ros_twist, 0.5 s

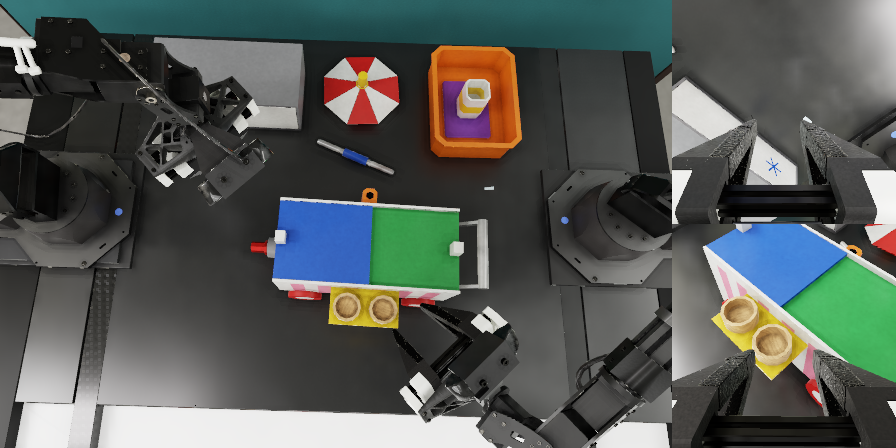R -185 -95 162, 64 59 -49, 68 -73 0, 47. L 37 178 183, 1 -9 -100, -68 73 -7, 33. Camera -219 13 791, 26 0 -97, 3 -100 1

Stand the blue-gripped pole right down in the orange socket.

right_twist: {linear: {x: 0.067, y: -0.033, z: 0.070}, angular: {x: -0.04, y: 0.02, z: 0.00}}
right_gripper: {position: 0.046}
left_twist: {linear: {x: 0.045, y: -0.134, z: -0.055}, angular: {x: 0.07, y: 0.02, z: 0.27}}
left_gripper: {position: 0.033}
